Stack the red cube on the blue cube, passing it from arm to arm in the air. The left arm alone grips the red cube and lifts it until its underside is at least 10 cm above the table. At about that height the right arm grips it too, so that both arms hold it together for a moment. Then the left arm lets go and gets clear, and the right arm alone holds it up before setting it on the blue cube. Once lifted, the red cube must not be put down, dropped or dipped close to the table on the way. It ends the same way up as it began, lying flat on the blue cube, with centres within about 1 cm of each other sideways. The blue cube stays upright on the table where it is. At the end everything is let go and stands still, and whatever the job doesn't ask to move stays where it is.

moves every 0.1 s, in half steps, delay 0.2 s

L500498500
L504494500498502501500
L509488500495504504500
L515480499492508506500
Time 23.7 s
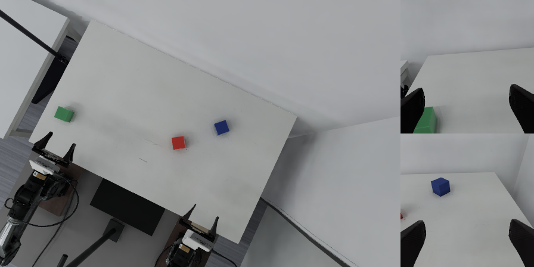C586 R506794196548525584587500451089 L374786261546516587588505453089

L524466499490512507500
L532446502490514507500
L541434507491516509500
L549432509487518511500
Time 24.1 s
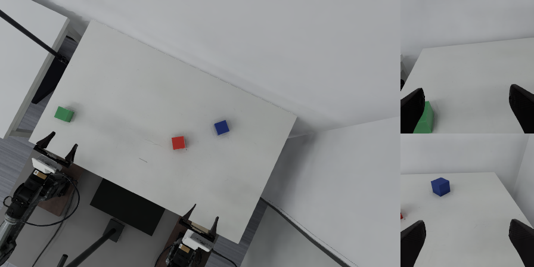C586 R506794196548525584587500451089 L377786262549527583585506447089

L560432513486522513500
L568436516485524514500
L579438520485526514500
L591444522484526517500
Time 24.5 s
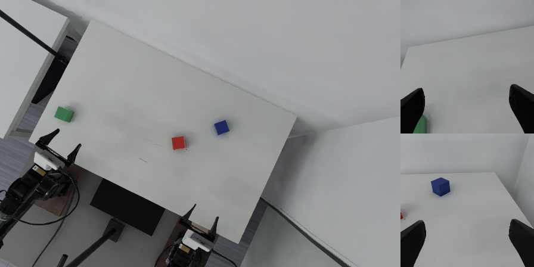C586 R506794196548525584587500451089 L384780263554539574579508439089

L603450523482528518500
L612458521482530518500
L621468519483532519500
L630480515483532519500
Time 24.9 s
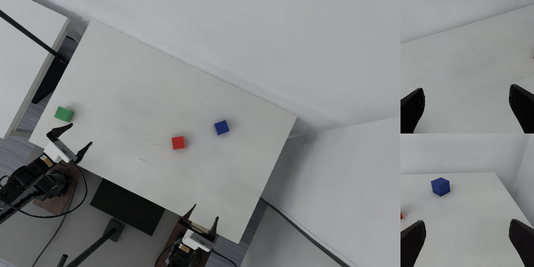C586 R506794196548525584587500451089 L399776267558555560567508427089

L636492510483532519500
L639502502484532517500
L639510493484534517500
L637518484486534516500
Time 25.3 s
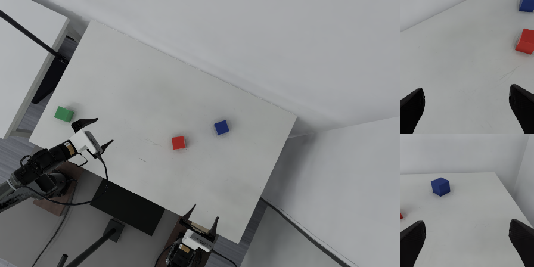C586 R506794196548525584587500451089 L423782270557572539550507414089

L633526476486532516500
L625530468486530513500
L615530462488528512500
L603528456487528511500
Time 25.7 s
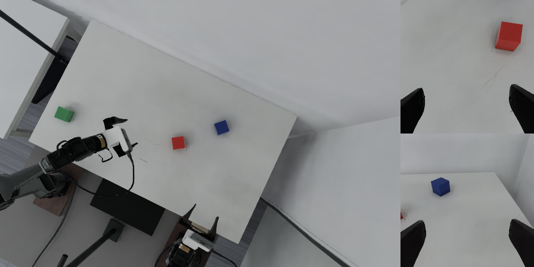C586 R506794196548525584587500451089 L442792268552582524535505406089

L594524455489526510500
L582518453490524507500
L568508453491520504500
L555496458492516502500
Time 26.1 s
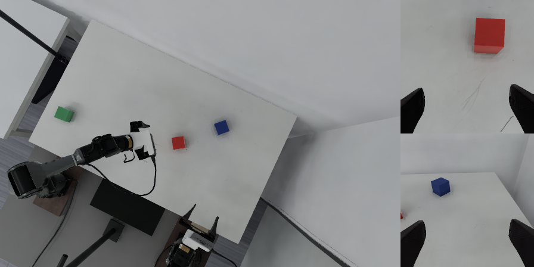C586 R506794196548525584587500451089 L457806262545589511521501402089

L542482464495512498500
L531466472496508495500
L521450479497506493500
L514442484498504492500
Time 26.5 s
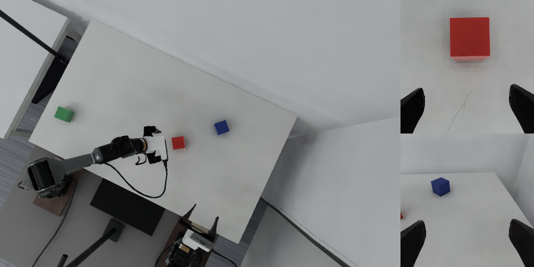C586 R506794196548525584587500451089 L464815258541591505515499401089

L511438486499504489500
L509438487499502489500
L509438487497502490500
L509438487497502490500
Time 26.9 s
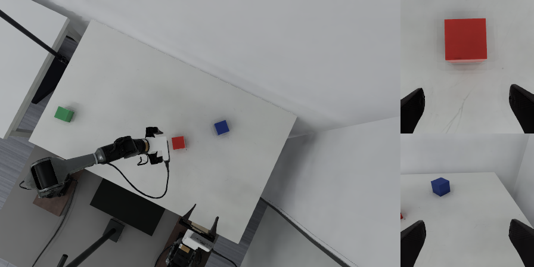C586 R506794196548525584587500451089 L464815258541591505514499401089

L507444488500502491500
L505460493501502493500
L503480496
L500494500
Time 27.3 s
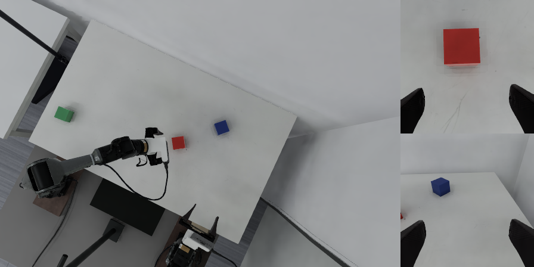C586 R506794196548525584587500451089 L465808256544590504513498401089

hold
hold
hold
L512514505
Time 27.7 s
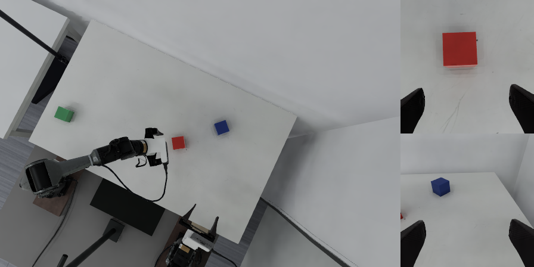C586 R506794196548525584587500451089 L465807256545589503513498401089

L522528509
L537550516
L542564517
L541564516
L535554512
L529542510
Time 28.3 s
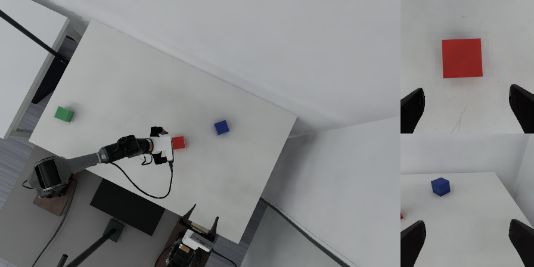C586 R506794196548525584587500451089 L471816258544590503513497401089

L523534507
L520528504
L517522503
L517518503
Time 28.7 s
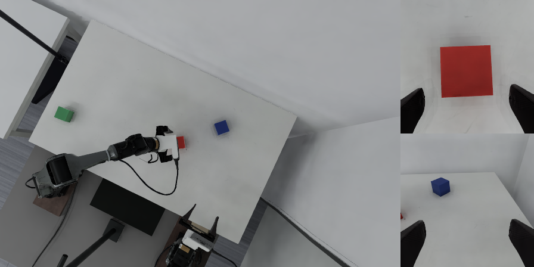C586 R506794196548525584587500451089 L474822259544590503513497401089

L517516503
L514516502
L514518502
L512514501
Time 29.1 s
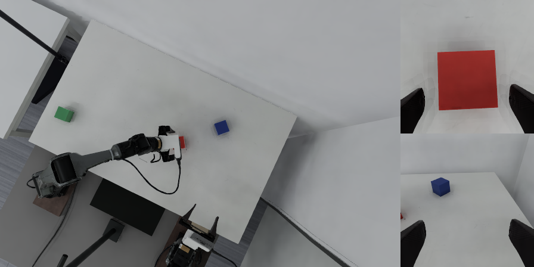C586 R506794196548525584587500451089 L476825260544590503513497401089

L510508502502500499492
L507502501501500497492
L505500502501500497485
L504500500502500499485
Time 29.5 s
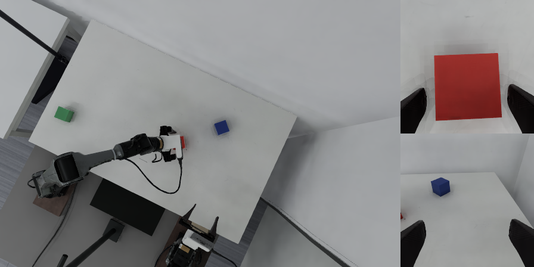C586 R506794196548525584587500451089 L477826260544590503513497401082

L503500501502500499485
L503500501502498499485
L503500501502500499485
L501500502500500500485
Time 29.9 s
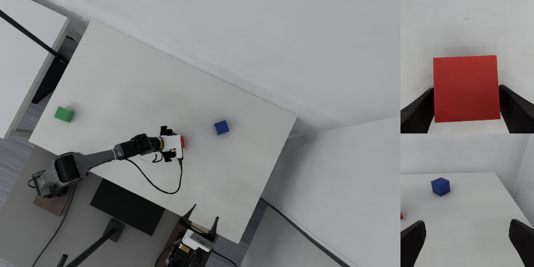C586 R506794196548525584587500451089 L477826260544590503513497401058

L499502503500500500485
L498502501500500500485
L498500501500500500485
L498502501500500500492
